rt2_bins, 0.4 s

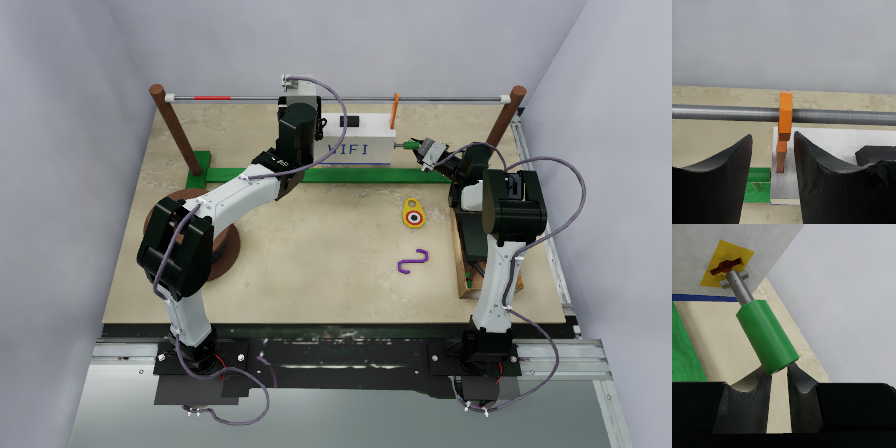R 542 -198 99, 62 79 2, 60 -49 63, 12. L 504 83 250, 99 2 -15, 2 -100 0, 39. Camera -171 11 957, 48 -1 -88, 0 -100 1

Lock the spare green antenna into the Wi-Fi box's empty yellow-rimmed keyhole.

0 128 128 128 128 128 128 255 128 128 128 129 128 129 143
